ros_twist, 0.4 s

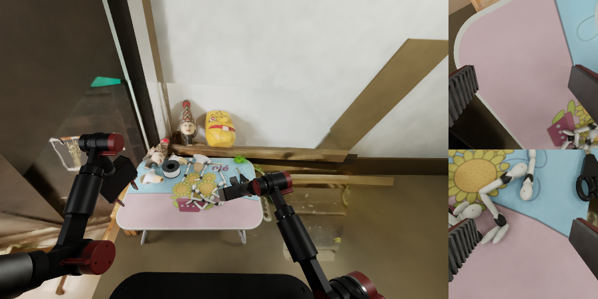R 600 -57 79, 55 19 -81, 33 -94 0, 70. L 560 350 94, 12 -6 -99, 91 -39 13, 70. Base. Camera 104 -3 739, 76 -2 -65, 0 -100 4

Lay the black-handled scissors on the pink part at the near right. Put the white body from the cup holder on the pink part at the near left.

right_twist: {linear: {x: 0.000, y: 0.000, z: 0.000}, angular: {x: 0.00, y: 0.00, z: 0.00}}
right_gripper: {position: 0.070}
left_twist: {linear: {x: 0.000, y: 0.000, z: 0.000}, angular: {x: 0.00, y: 0.00, z: 0.00}}
left_gripper: {position: 0.070}
cmd_vel: {linear: {x: 0.049, y: -0.013}, angular: {z: 0.002}}
